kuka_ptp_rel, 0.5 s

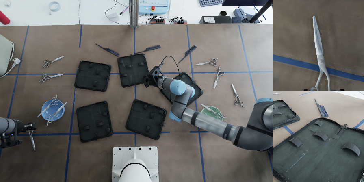R joints 30 -54 62 -15 89 29, 560 -75 18, 49 53 -69, 73 -69 -1, 0. L joints -29 -61 -107 -145 -109 97, 234 622 49, 0 0 -100, -22 98 0, 56. Camera 149 1 1041, 29 -1 -96, -3 -100 1

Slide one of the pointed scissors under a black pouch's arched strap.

R: GRIP(0.0)
L: PTP_REL {A1 -2.27, A2 2.34, A3 -3.90, A4 2.20, A5 -1.51, A6 1.81}
L: GRIP(48.4)
